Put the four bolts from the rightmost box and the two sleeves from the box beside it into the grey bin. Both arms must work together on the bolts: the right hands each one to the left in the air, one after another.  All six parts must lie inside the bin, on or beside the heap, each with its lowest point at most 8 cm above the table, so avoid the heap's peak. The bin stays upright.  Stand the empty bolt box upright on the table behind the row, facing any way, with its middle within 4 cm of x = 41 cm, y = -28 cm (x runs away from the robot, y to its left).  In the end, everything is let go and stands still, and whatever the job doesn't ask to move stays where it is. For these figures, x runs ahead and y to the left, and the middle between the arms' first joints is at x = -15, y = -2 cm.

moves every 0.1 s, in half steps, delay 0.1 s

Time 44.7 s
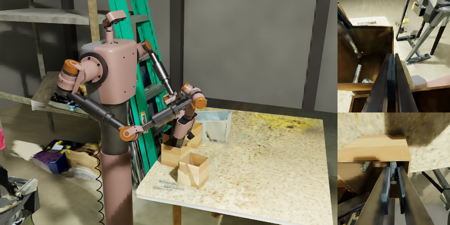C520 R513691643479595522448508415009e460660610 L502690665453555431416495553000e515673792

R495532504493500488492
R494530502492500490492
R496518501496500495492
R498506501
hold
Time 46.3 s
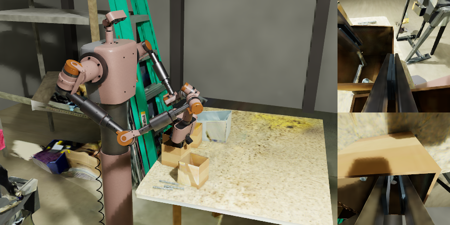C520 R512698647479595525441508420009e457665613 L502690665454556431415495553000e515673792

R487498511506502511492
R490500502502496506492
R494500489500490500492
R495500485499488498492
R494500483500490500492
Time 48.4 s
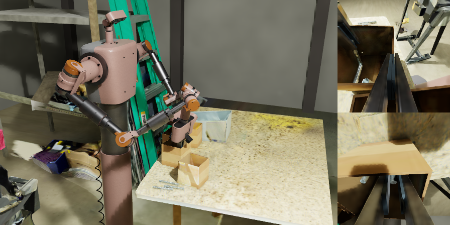C520 R514697645488597519443509418009e455666611 L502690665454556431415495553000e515673792

R499498503511500517492
R499496503511500517492
R499498503506500511492
hold
hold
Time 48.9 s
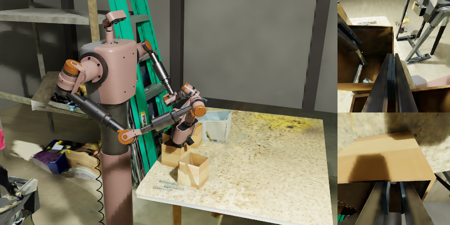C520 R513698645477594526441508419009e458664612 L502690665454556431415495553000e515673792

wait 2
R497500491497494497492
R493500481495486493492
R498502488491490486492
R502504495487498481492
R503502503493502486492
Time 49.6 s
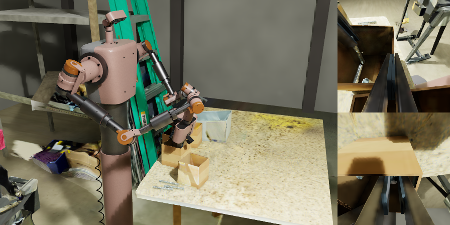C520 R513697644484597520448509415009e457664611 L502690665454556431415495553000e515673792

R503500508498506494492
R505500509499508498492
R506500511502508499492
R505502509502506499492
R503502509502506499492
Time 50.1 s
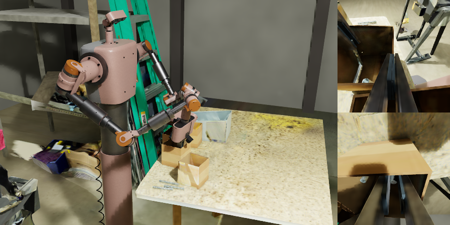C520 R514697645488597519443509418009e456666611 L502690665454556431415495553000e515673792

R502500506
hold
R501498504505500507492
R499498504509500514492
R498500505511500517492
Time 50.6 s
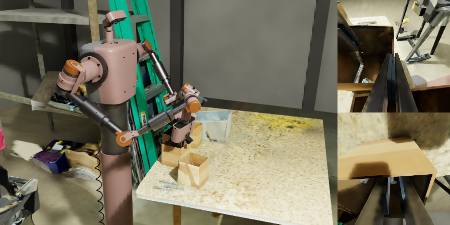C520 R513698646485596521441508420009e456666612 L502690665454556431415495553000e515673792

R497498503511500517492
R499498503506500511492
hold
hold
hold
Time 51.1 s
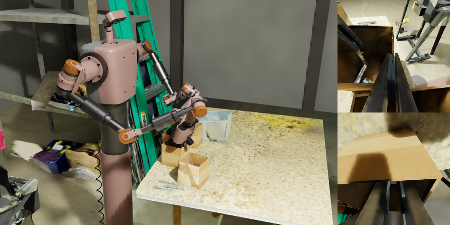C520 R513698646475593527440507421009e459663613 L502690665454556431415495553000e515673792

hold
R498500494500494500492
R493500488500488500492
R490498484498486501492
R490500484499488503492
R497502486493494492492
R504502492488500479492
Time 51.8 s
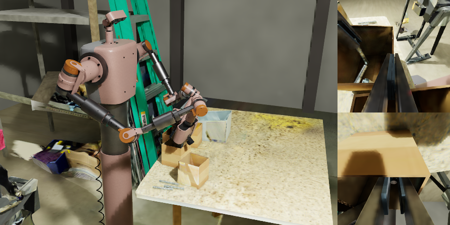C520 R512697644474594524448508415009e459663612 L502690665454556431415495553000e515673792

R507502502489504476492
R507504508491508482492
R504502505497506491492
hold
hold
